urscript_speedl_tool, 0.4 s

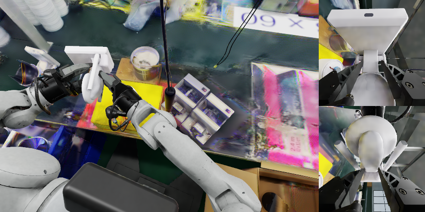R -189 503 311, -71 0 71, 0 -100 0, 40. L -223 501 334, 83 1 55, 0 -100 0, 54. Camera 818, 0 93 38, 100 0 0

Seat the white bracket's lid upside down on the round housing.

speedl(in_tool([-0.001, -0.002, 0.001, 0.01, 0.00, 0.00]), a=5) # right
rq_move(255) # right
speedl(in_tool([-0.001, 0.001, -0.029, 0.00, 0.01, 0.00]), a=5) # left
rq_move(86) # left
